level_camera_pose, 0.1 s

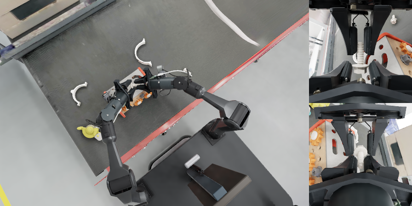R -76 775 282, -90 42 13, -27 -76 59, 11. L -114 782 274, 39 47 79, 28 76 -59, 28. Camera 1021, 1 97 23, 100 -1 0
R481694320410542513473424559011 L471696319539547579528576441028

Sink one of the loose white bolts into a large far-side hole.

R481694320410542513473424559032 L471696319539547579528576441000
